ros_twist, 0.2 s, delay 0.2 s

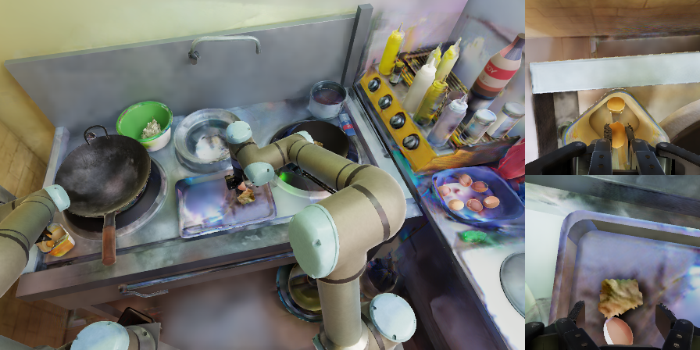R 503 -18 96, 0 0 -100, -29 96 0, 75. L 381 686 90, 0 1 -100, 100 3 0, 15. Camera -121 -46 1085, 56 -3 -83, -9 -100 -2

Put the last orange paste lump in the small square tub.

right_twist: {linear: {x: 0.002, y: 0.002, z: -0.004}, angular: {x: 0.00, y: 0.00, z: 0.00}}
right_gripper: {position: 0.075}
left_twist: {linear: {x: 0.001, y: 0.001, z: -0.018}, angular: {x: 0.00, y: 0.00, z: 0.00}}
left_gripper: {position: 0.015}
